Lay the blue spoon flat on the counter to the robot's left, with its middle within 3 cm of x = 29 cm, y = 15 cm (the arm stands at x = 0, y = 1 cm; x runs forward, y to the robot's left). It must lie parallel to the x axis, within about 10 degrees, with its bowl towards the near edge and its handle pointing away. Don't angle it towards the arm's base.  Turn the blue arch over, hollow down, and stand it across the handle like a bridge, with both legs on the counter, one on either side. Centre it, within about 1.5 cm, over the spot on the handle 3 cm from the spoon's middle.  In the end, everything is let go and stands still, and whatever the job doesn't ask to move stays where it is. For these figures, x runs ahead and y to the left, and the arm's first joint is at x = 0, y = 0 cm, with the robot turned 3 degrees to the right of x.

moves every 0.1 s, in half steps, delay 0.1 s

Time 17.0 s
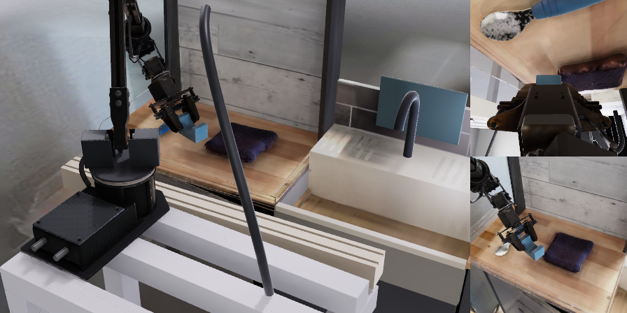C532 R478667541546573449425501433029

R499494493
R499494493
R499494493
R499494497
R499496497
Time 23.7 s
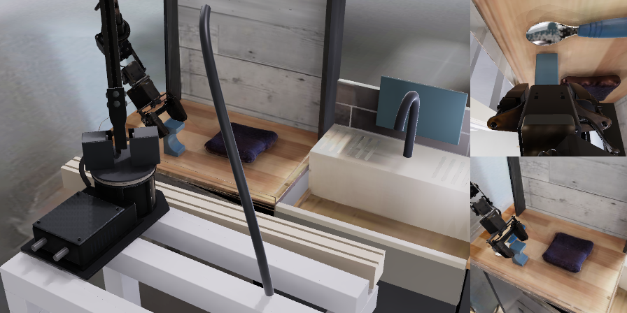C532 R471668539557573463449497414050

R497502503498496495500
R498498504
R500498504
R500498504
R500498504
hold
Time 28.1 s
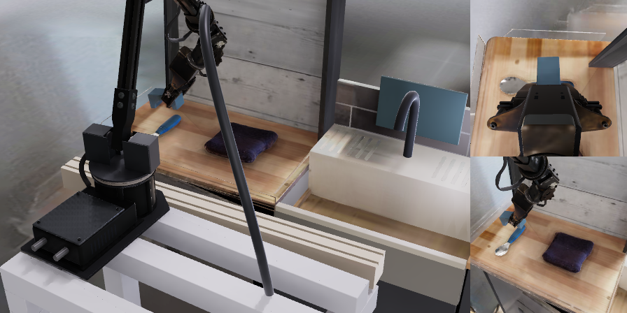C532 R469661559447581525457500410030

R504494512511500526490
R504496510506500516490
R505498504504502506490
R503494503
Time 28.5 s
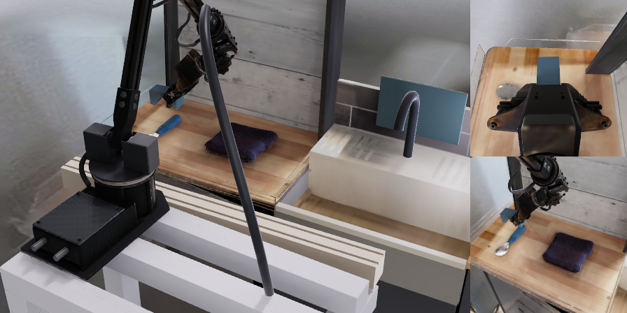C532 R470662561438573528458499409030

R501494503
R501494503
R501496503
R501496503
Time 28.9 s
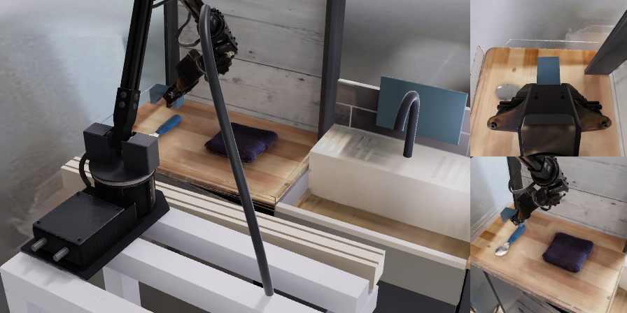C532 R470661561438572529457499410030

hold
hold
hold
R502520501
R501538503
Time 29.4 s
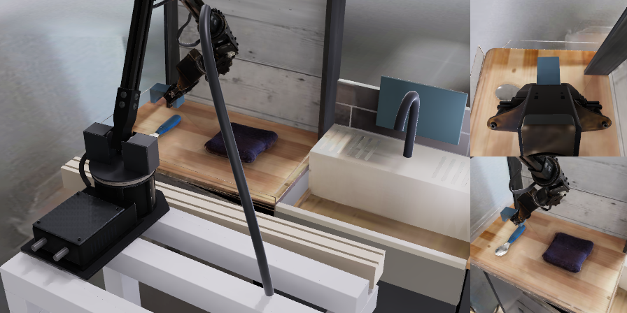C532 R470661561437572530457500410030

R504534502
R504532502497500501490
R505532504
R506532502
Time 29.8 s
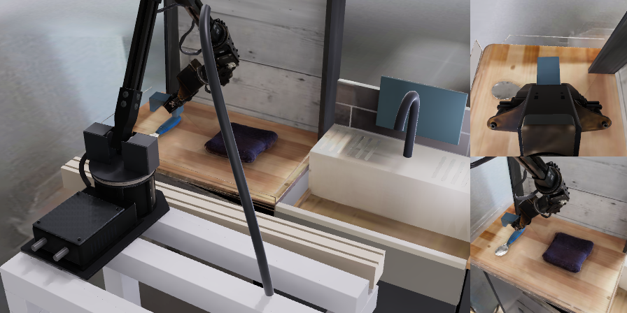C532 R469667561434570528459499409030

R504528500
R504522502
R504518502
R504518502
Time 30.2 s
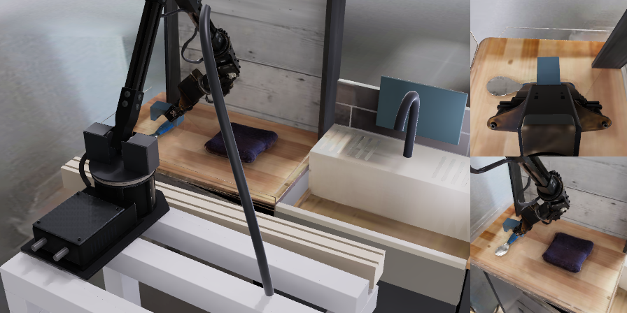C532 R469672561434570528459498409030

R506518502
R504520502
R504516502
R504510502
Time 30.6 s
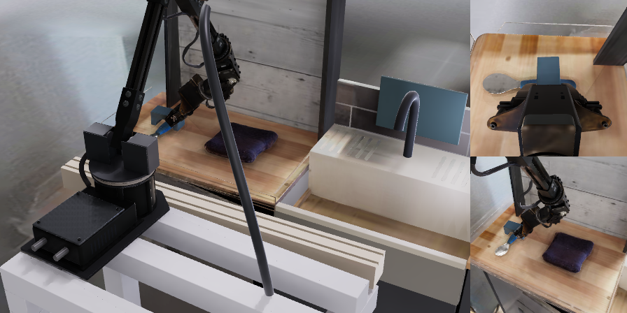C532 R470674561434570528459498409030

R504506502
R504504502
R504504502
hold
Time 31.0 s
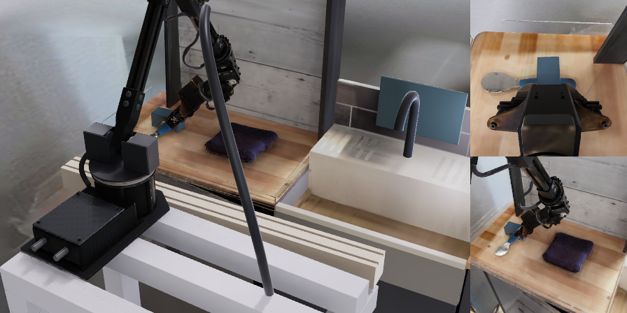C532 R470675561435570528459498409030

hold
R502502501500500500514
R500502500500500500514
R500502500500500500512
hold
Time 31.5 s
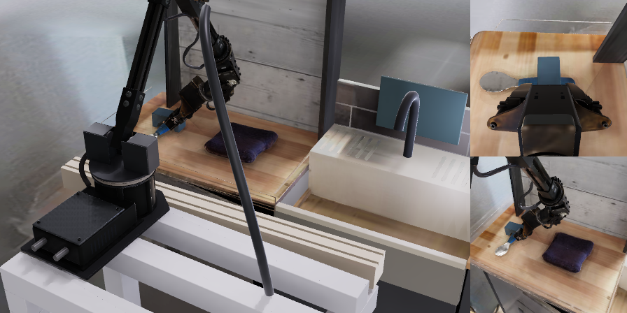C532 R470675561435570528459498409042

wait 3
R503478497
R509458493
R517430485
R522408483
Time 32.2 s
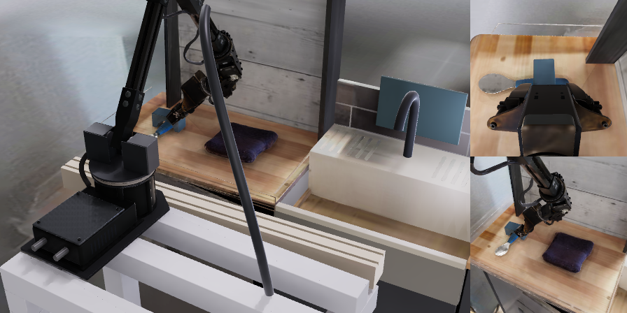C532 R472670562436570531456500410043

R522410483
R521422485
R511456489
R502482494
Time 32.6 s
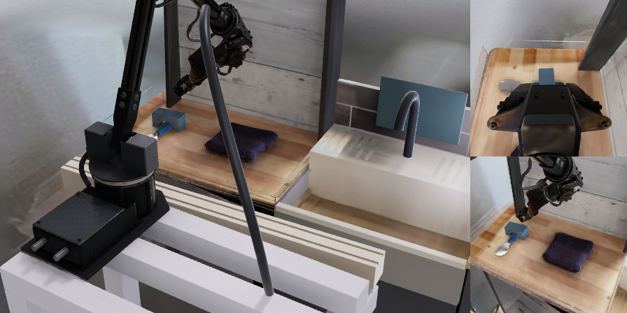C532 R476655560436570532456500410043

R498496495
R498498495
R497498492
R497498492
R497498497
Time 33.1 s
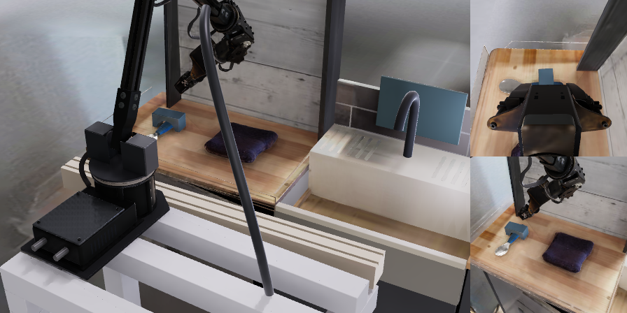C532 R476654559436570531456500410043

hold
hold
hold
hold
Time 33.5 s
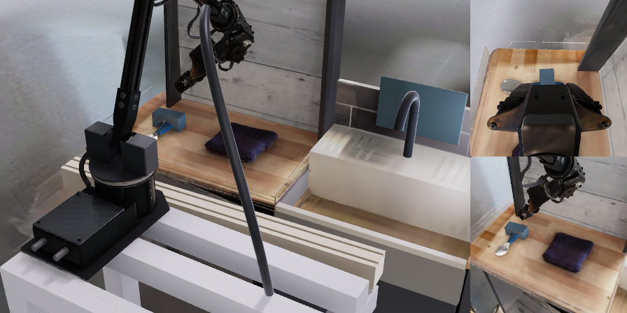C532 R476654559436570531457500410043

hold
hold
hold
hold
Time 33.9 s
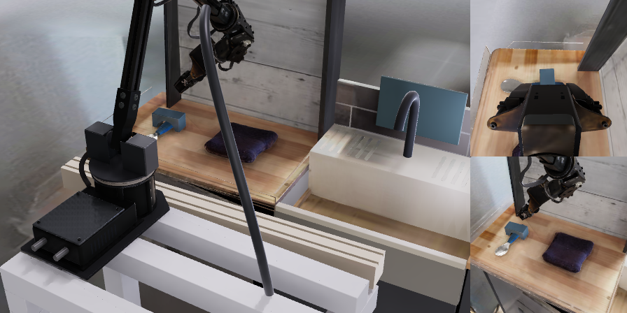C532 R476654559435570531457500410043

hold
hold
hold
hold
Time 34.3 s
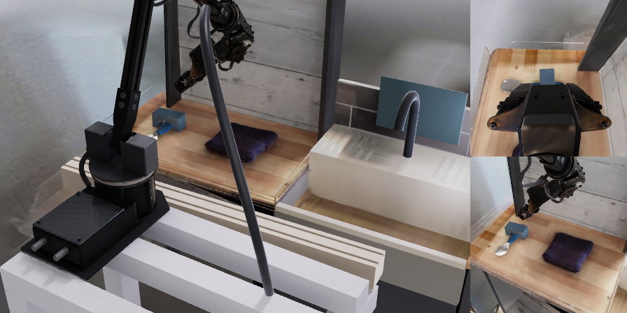C532 R476654559435570531457499410043

hold
hold
hold
hold
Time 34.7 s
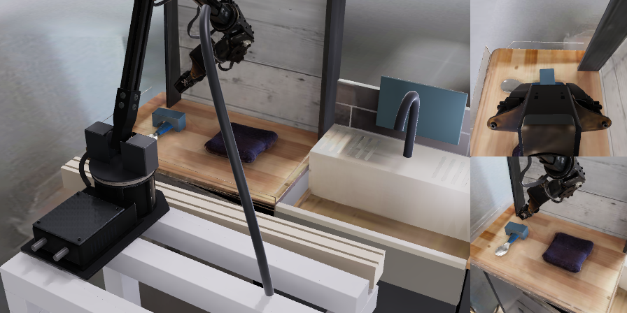C532 R476654559435570531457499410043

done
